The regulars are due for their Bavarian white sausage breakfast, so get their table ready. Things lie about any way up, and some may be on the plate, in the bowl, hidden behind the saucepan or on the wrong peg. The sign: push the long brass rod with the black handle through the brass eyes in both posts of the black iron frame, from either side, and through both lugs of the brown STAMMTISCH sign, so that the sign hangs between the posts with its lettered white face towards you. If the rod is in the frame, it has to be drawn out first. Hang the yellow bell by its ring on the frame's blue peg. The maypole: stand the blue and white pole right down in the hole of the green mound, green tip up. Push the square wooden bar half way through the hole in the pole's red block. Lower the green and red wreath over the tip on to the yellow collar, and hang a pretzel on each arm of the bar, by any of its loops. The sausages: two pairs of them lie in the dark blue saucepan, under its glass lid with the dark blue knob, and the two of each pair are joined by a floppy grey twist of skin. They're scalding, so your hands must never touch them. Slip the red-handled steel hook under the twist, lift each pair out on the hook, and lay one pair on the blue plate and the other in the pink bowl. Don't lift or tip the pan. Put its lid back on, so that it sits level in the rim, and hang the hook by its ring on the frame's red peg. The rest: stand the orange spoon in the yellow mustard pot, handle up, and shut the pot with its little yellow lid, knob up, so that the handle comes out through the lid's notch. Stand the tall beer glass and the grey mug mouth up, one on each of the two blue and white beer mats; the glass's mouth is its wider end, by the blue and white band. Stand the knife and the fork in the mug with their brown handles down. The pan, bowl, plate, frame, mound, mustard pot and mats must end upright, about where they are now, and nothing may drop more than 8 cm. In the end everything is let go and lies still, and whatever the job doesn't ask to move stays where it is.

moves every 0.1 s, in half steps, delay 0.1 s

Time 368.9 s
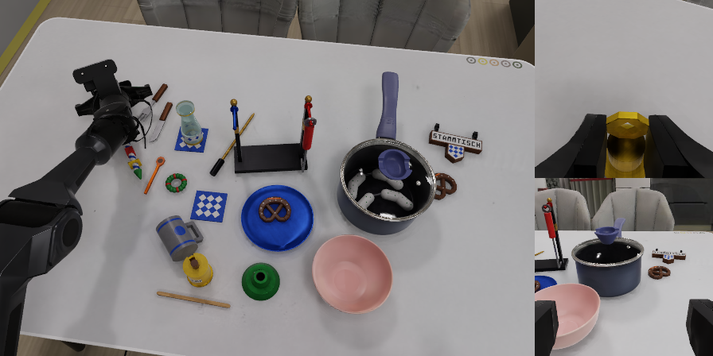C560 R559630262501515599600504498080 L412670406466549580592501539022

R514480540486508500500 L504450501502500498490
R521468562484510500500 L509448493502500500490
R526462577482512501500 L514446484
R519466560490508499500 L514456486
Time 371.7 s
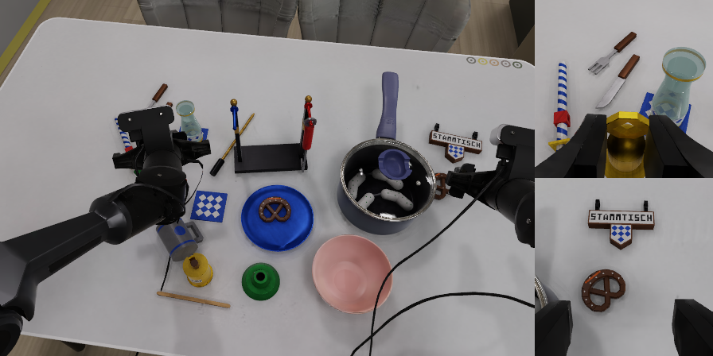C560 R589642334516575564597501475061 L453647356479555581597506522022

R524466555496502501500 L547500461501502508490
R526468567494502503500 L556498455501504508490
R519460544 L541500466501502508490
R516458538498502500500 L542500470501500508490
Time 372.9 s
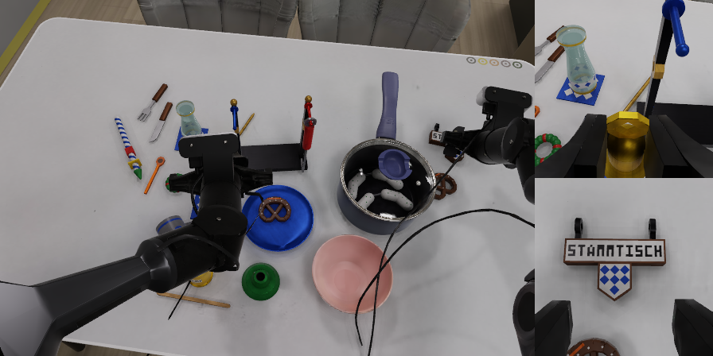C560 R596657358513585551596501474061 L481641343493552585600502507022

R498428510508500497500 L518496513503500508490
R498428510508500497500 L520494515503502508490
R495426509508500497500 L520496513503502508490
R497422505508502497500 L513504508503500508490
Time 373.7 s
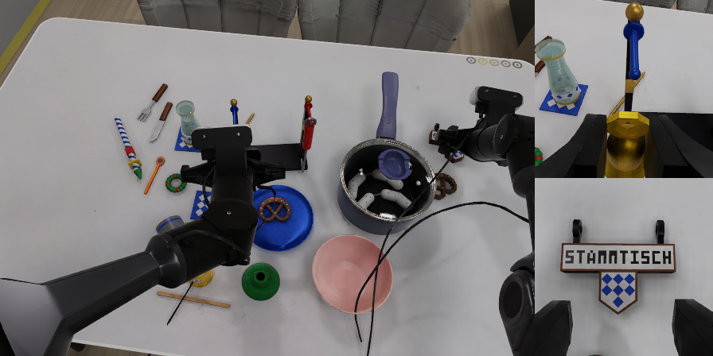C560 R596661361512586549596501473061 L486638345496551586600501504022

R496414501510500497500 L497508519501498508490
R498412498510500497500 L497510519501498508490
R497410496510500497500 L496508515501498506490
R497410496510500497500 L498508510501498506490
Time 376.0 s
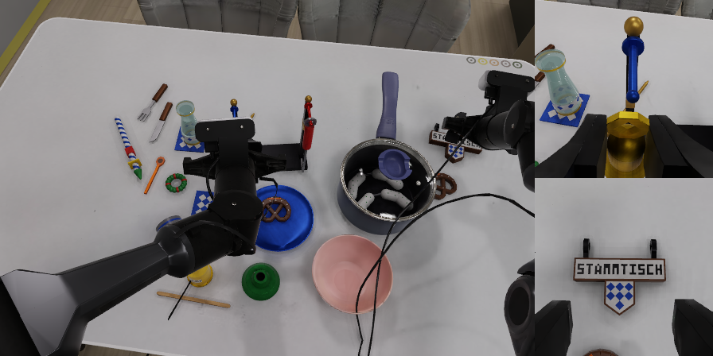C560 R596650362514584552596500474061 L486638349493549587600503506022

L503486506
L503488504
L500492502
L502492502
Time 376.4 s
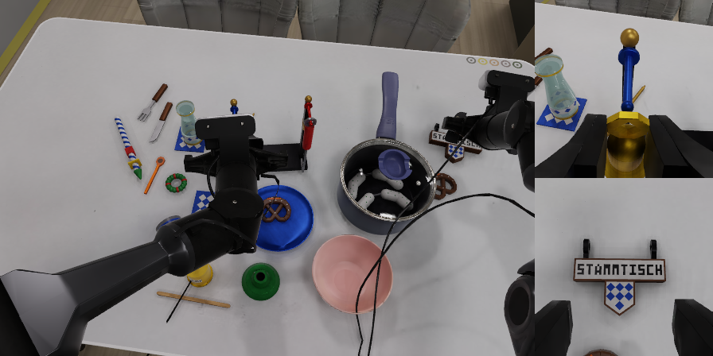C560 R596650362514584552596500474061 L486637349494548588600501506022

L502492502
L500492502
L500494500
L500496500
hold
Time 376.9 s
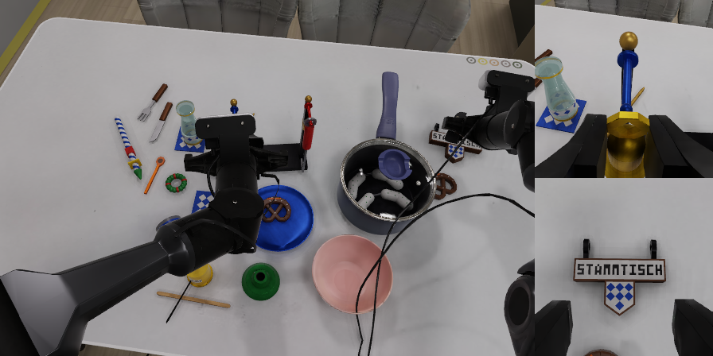C560 R596650362514584552596500474061 L486636350494547588600501506022

hold
hold
L499498494
L499498490
L499500494
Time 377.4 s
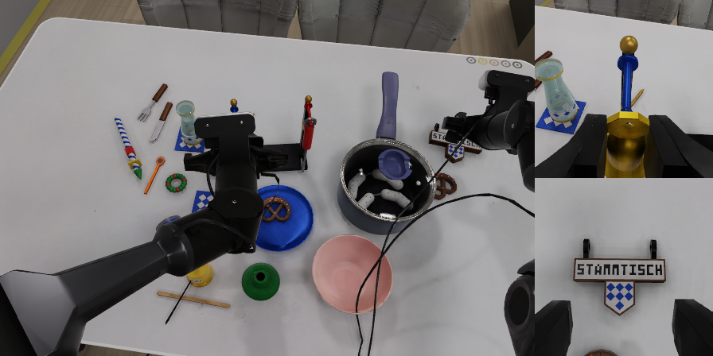C560 R596650362514584552596500474061 L486635350494547588600500506022

L498504498
L498506502
L499504504
L501506504
L500506502
L500506502
L500506502
L500506502
L500506502
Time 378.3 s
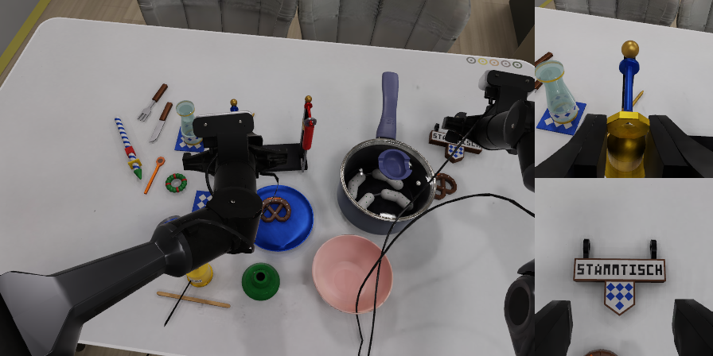C560 R596650362514584552596500474061 L486635349495546588600500506022

L500506502
L502506502
L502506500
hold
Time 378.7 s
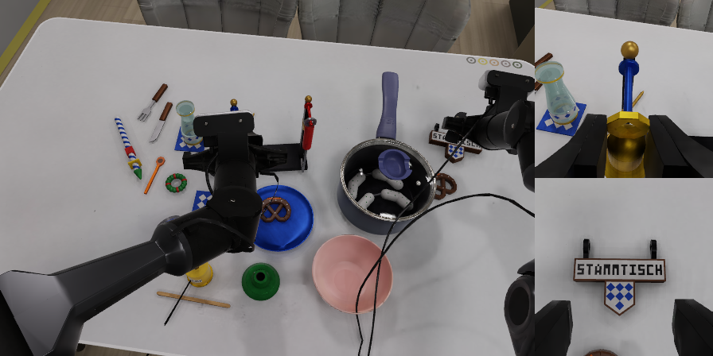C560 R596650362514584552596500474061 L486635350495546588600501506022

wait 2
L499502494
L498504488
L499504492
L497504496
L498500500
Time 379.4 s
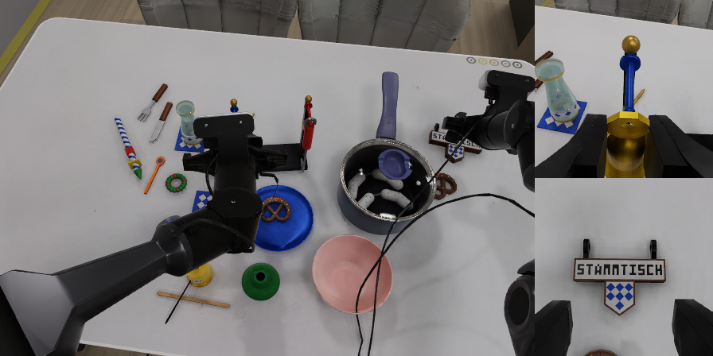C560 R596650362514584552596500474061 L486636350494547588600501506021

L500498502
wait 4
L500500502
L501500504498500498490
L501500506
L499500510
L500500512
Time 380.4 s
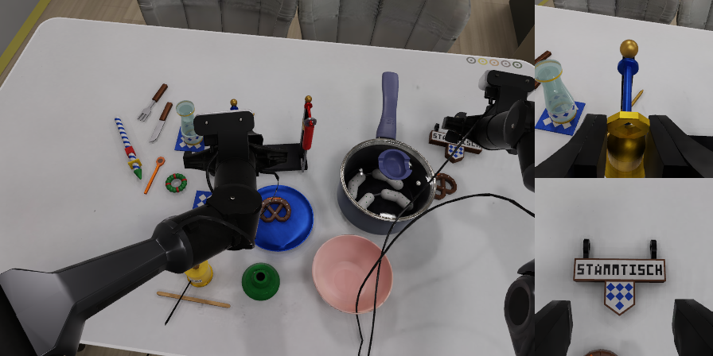C560 R596650362514584552596500474061 L486635350495547588600500506022

L500502514
L502500514
L502500516
L502500512
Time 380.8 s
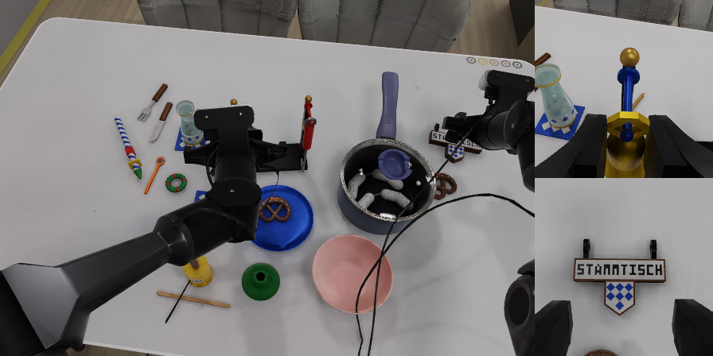C560 R596650362514584552596500474061 L486635353494548588600500506022

L499502508
L499504506
L501504504
hold
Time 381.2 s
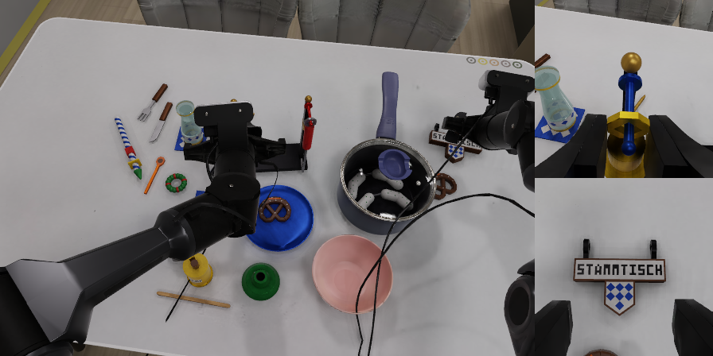C560 R596650362514584552596500474061 L486636354494548588600500506022

hold
hold
L502496500
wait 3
R497518496496500501500 L500498500500500502516
R497538490492500501500 L500498500500500502516
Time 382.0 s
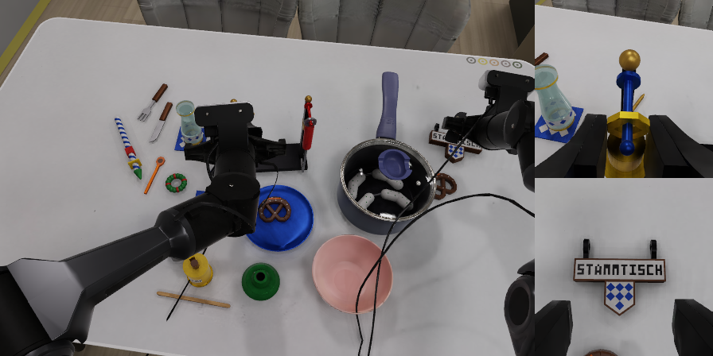C560 R596651362514584552596500474061 L486637355495548587600500506023

R494554487488500504500 L500498500500500502512
R494566487488500504500
R498570502490500503500 L500492486
R502570516494500503500 L500488476
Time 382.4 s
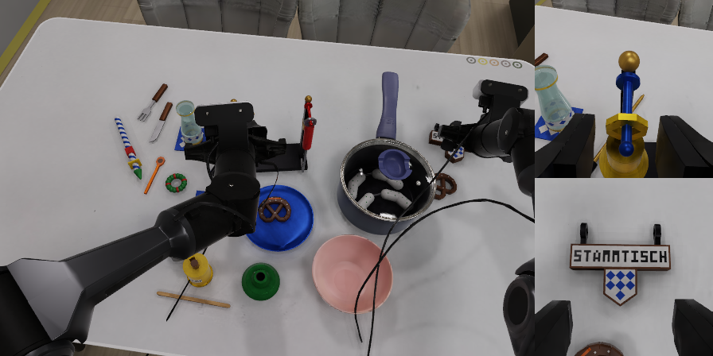C560 R595655360514586549596500474061 L486636355495548588600500506036

R505558519 L498486474
R505544521 L499488468
R505532521 L501492465
R505528518 L501494465
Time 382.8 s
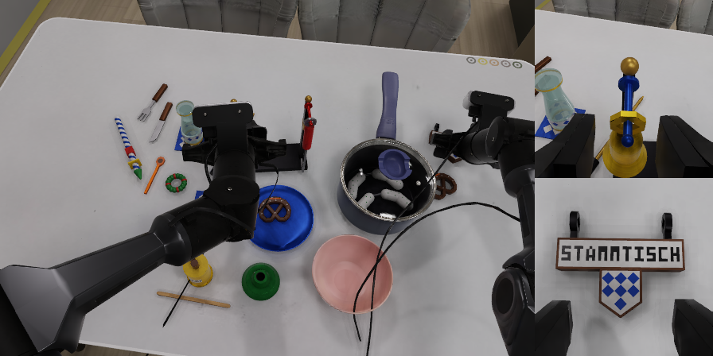C560 R596665362513587547596500474061 L486633352495547588600500506036

R502528514 L500496470
R501526510 L500500472
R501522510 L498502474
R501520510 L499506478
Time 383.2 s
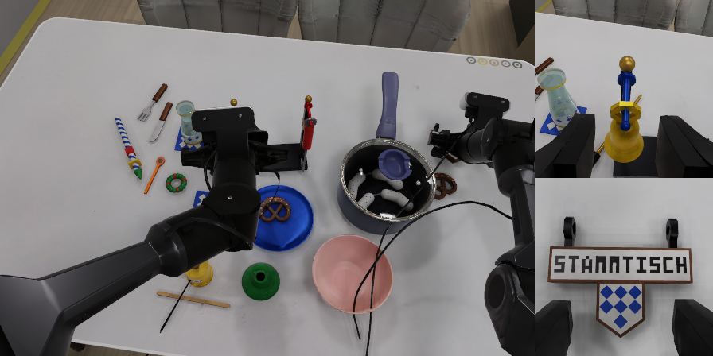C560 R597669365513587548596500474061 L486631349495546588600501505036

R501520510 L498508484
R501518506 L498510488
R500516498 L497512490
R497512494 L497512490
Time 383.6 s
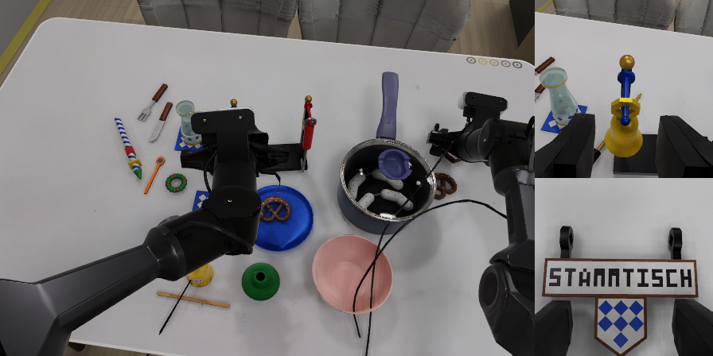C560 R597671367513586549596500474061 L486630348495546588600500505036

R497508494 L499512490
R497508494 L499510492
R497508494 L499506494
R497508496 L499502496
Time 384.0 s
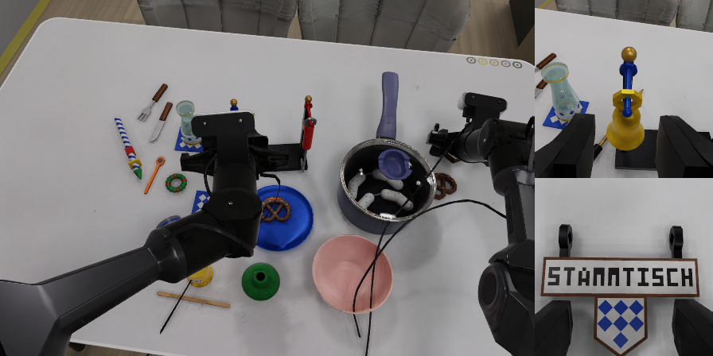C560 R597671367513587548596500474061 L486631346494548588600501506036

R500506498498500500460
R500502498500500500460
R500500500500500500460
R500500500500500500468
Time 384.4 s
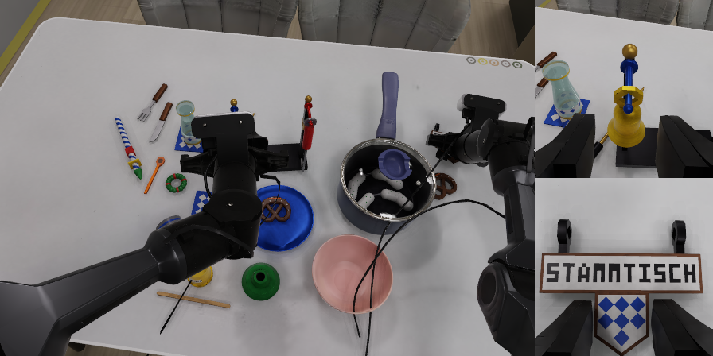C560 R597672366513587547596500473034 L486632346494548588600501506036

R500500500500500500468
R500500500500502500468
hold
hold
hold
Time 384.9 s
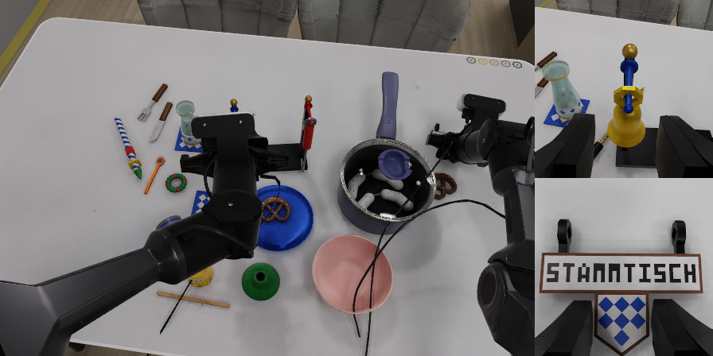C560 R597672366513587547596500473034 L486631346494548588600501506036

hold
R500472498 L501488496500502498500
R500446498 L502474490
R483426494508496501490 L503452479497508496500
R465412493519492503490 L504438471495512495500
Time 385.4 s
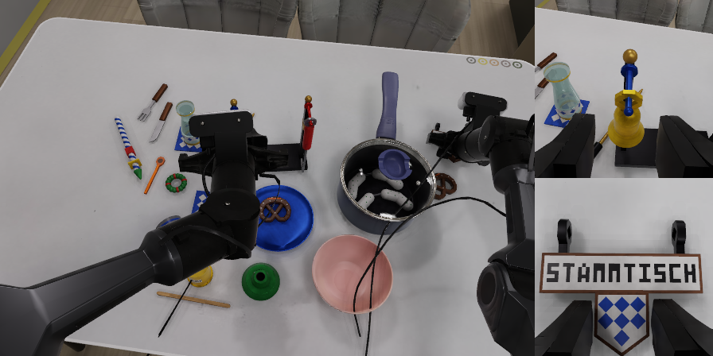C560 R597669366513588546596500473034 L486629345495548588600500506036

R452408491525490504490 L491454479491518493500
R448410491531490504490 L480480491487522494500
R448412489531490502490 L474504502483526494500
R465434495524492500490 L483510509487522496500
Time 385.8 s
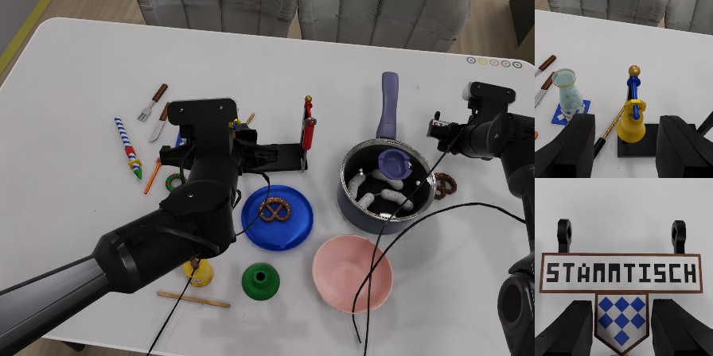C560 R590656362508584554597506476034 L483621341502552585600497499036

R461438496524492500490 L486518512489522494500
R454438491527492502490 L484524516491526491500
R445434486531492502490 L481530521490528489500
R459444494527494502490 L490522518492524489500
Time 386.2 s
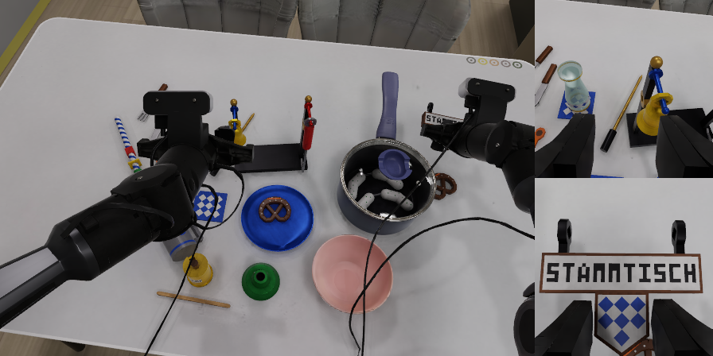C560 R583648359505578563598509481034 L476623342510559580599497490036

R452448493526494500490 L495520521497520490500
R444452488528494500490 L494520525498520488500
R435452483530494500490 L488522530498520488500
R452458493526496498490 L498514525500516488500
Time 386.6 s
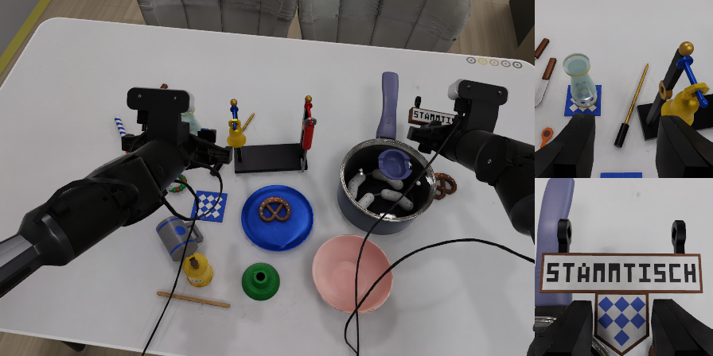C560 R573640355501570571598512487034 L470628345516563576598497482036

R448464491526496498490 L500512524502514488500
R443468486526496498490 L500512526504514485500
R434470479528496498490 L494516531504514485500
R450474489524498498490 L502510528506512485500
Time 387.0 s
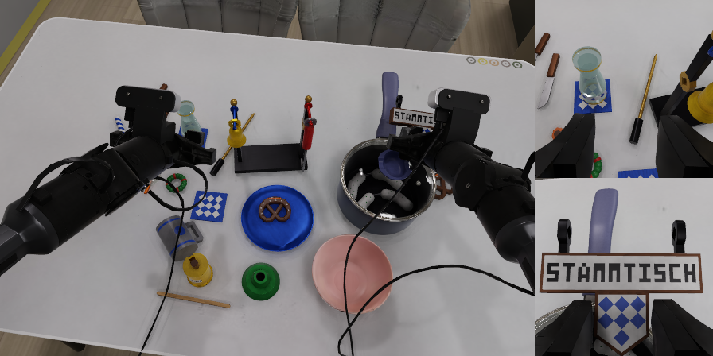C560 R562636351498562578599512492034 L465632347519566573597498476036

R449478485524498497490 L502518528508510487500
R446482478526496496490 L496530531510510486500
R437484471528496496490 L491536534512508488500
R453486481523498495490 L497524533512506486500
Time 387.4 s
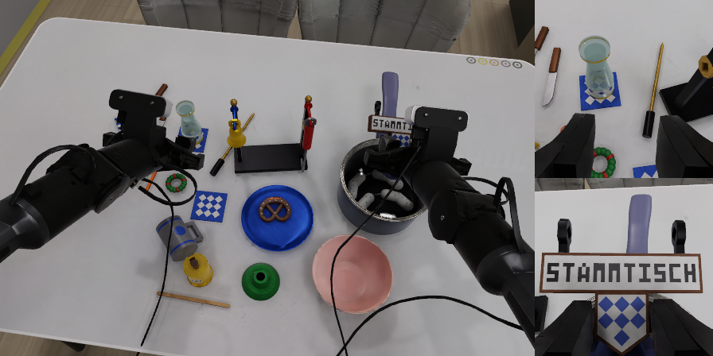C560 R552633345495555584599513498034 L461638348522567571596499471036

R455490482523500495490 L499522533514504486500
R452496477523500495490 L497526533516504487500
R443502470525498492490 L493534531518504487500
R457500480521498493490 L496522531518502487500
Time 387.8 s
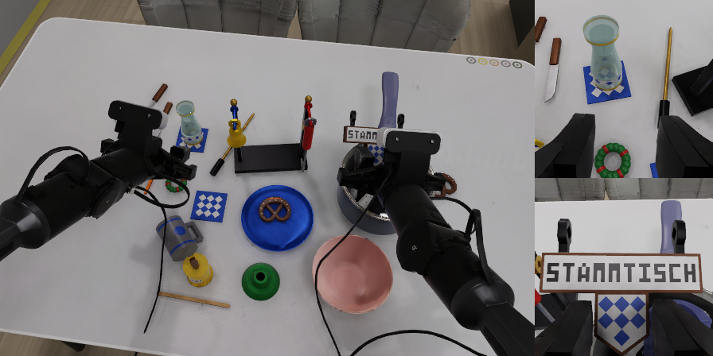C560 R541633339493546588599512502034 L457645348524568570594501467036

R455506484519498493490 L500512530518500487500
R449510485521500493490 L502506530518500487500
R439518481521500491490 L500510530518500487500
R452516487519500491490 L502504528518498485500
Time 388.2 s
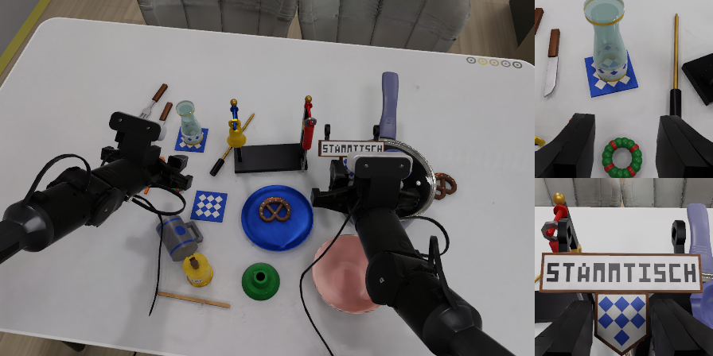C560 R531634334490539592599510506034 L455651348525567570593504463036

R454528491517502489490 L502496530518496485500
R448536493515504490490 L504490530518496485500
R440542493516504487490 L504490530516494486500
R455536495514504488490 L502488530516494484500
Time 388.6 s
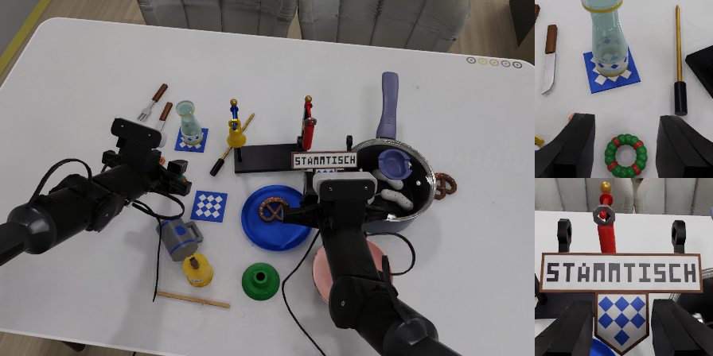C560 R520637331490533594599507508034 L455654348526566570592505461036

R456538500514502488490 L504484530516494484500
R453546507517502489490 L504482530516492484500
R443552508519502489490 L506480529516494484500
R457534508517502491490 L506480529516494484500
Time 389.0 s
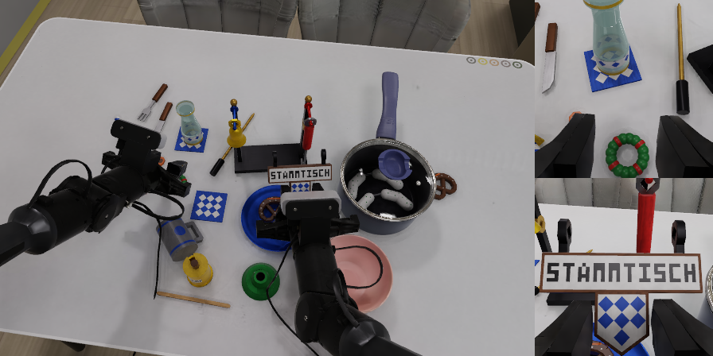C560 R511645329491530595600502508034 L454655348526566570592505461036

R466534519517502493490 L506480529514494484500
R476536530518504495490 L506480527514494486500
R479540533518504495490 L507478521513498490500
R485526522516502496490 L507478519513498492500
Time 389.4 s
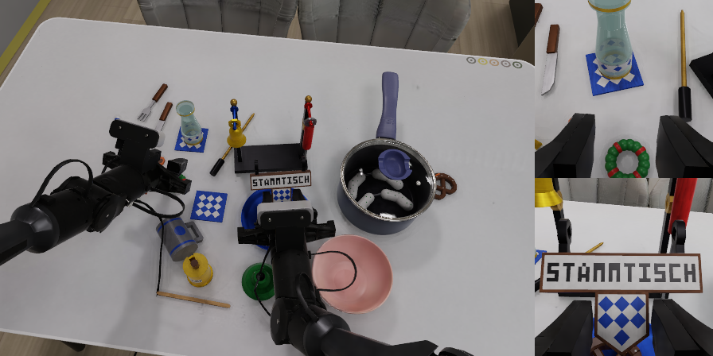C560 R505653331493526596600499508034 L454655350526564572593502464036

R493518519514500496490 L506482513509500495500
R495514521514500498490 L503488510506500497500
R495514523514500498490 L503492504
R497512521514500496490 L503494504
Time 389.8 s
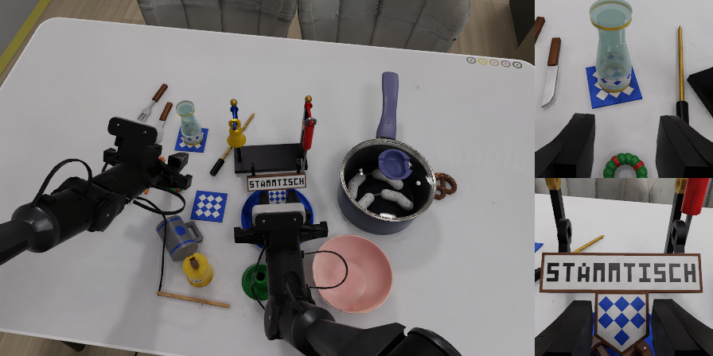C560 R503658334493525597600499507034 L455653352528560575594501465036

R500504516514500496490 L503494504
R503494520514500496490 L502496502
R503486524514500498490
R504482526514502498490
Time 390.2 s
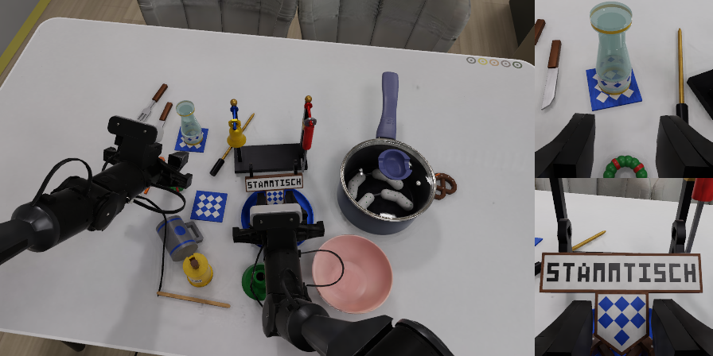C560 R503661335493525597600499507034 L455653352528560575594501465036

R503486522512500498490
R503488518510500497490
R504492516510500497490
R502494514507500495490
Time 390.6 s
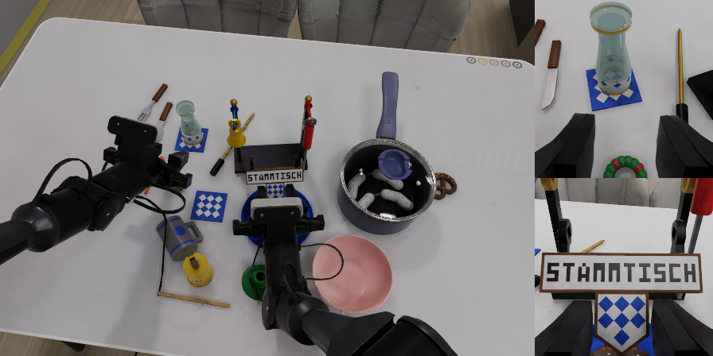C560 R503659338493522597600500507034 L455653352528560575594501465036

R501496510507500495490
R501496508507500495490
R503496508507500495490
R503496508507500495490
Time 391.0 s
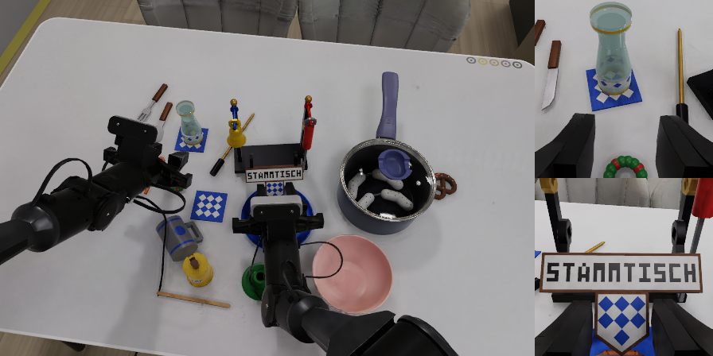C560 R503659338493522597600500507034 L455653352528560575593501465036

R505494505507500495490
R503492506508500497490
R501490504506500499490
R500494502
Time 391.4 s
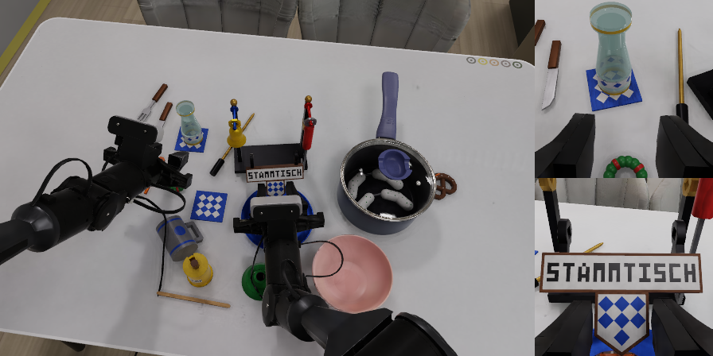C560 R503659339494521598600498507034 L455653352528560575593501465036

hold
hold
hold
hold
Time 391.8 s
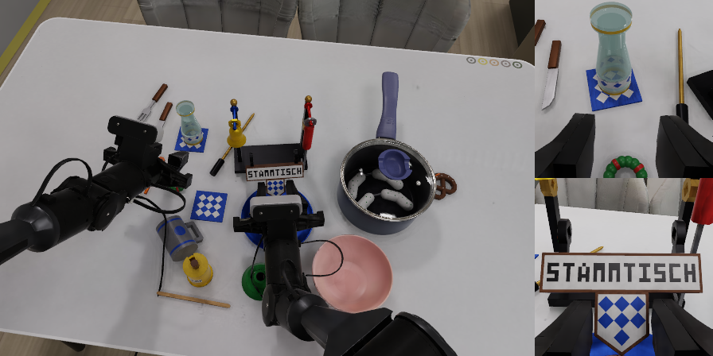C560 R503658339494520598600498507034 L455653352528560575594501465036

L522518497496504501500
L541536492494510501500
L539534492494508501500
L541534492494510503500
L541530492496510503500
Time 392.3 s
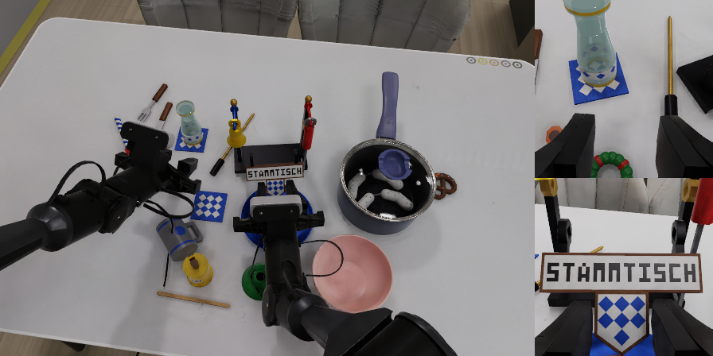C560 R503658339494520598600498507034 L459657351530562572592500462036

L539528492496510503500
L535526493496508503500
L529520494496506501500
L523514495
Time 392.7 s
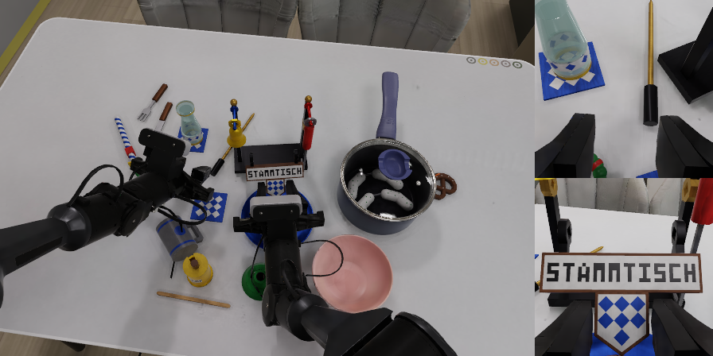C560 R503658339494520598600498507034 L465662350532564569591501457036

L518512495496504501500
L516512496
L515512494496504503500
L517514491497506505500
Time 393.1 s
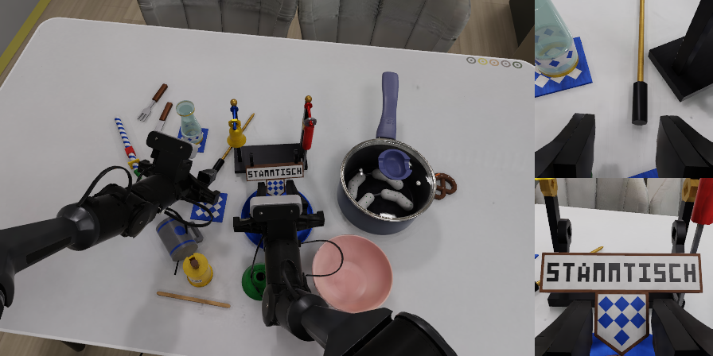C560 R503658339494520598600498507034 L467664349533565568590500456036

L515514492496506503500
L509510495
L505506495
L503504495
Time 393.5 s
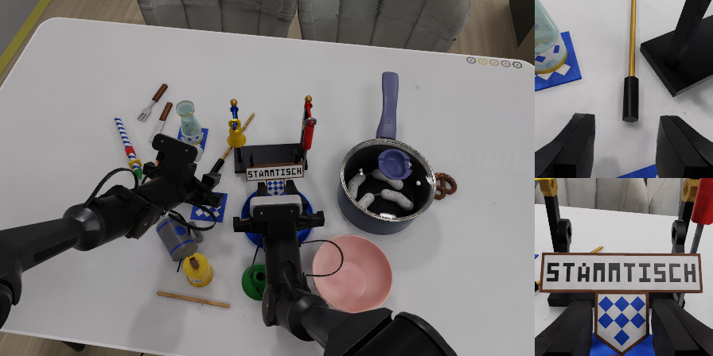C560 R503658339494520598600498507034 L469666349534566567589500455036

L503502495
L503502495
L501504496
L502502498
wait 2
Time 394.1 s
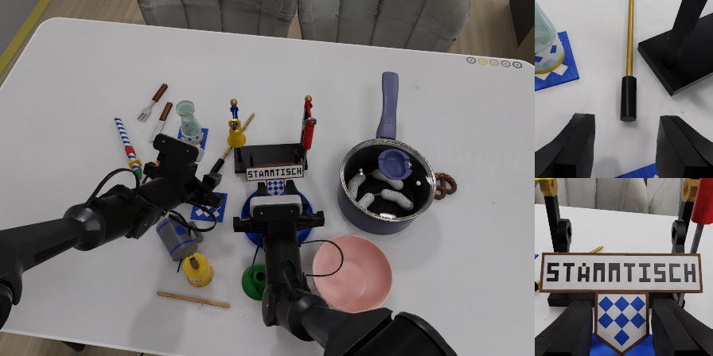C560 R503658339494520598600498507034 L469666349534566566589500454036

hold
hold
hold
L505510509
L511518519
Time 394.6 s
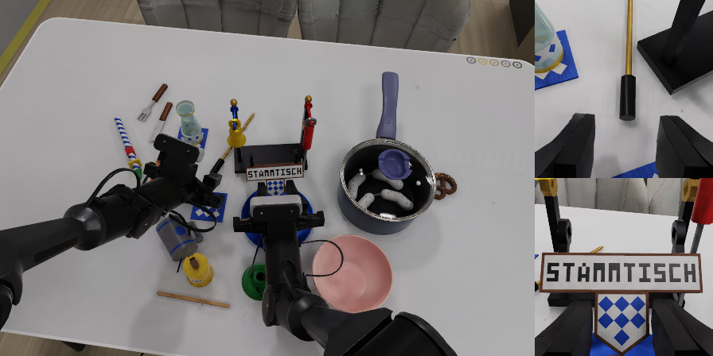C560 R503658339494520598600498507034 L470666349534567566589500454036

L511520521
L511518519
L509514517
L508510515
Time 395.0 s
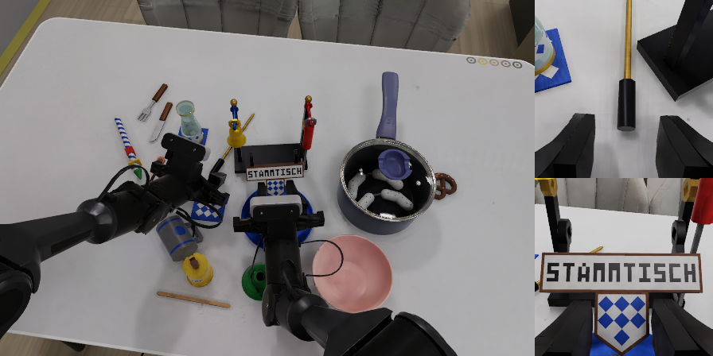C560 R503658339494520598600498507034 L471670351534567565588500453036

L506508513
L506506513
L506504513
L506502511
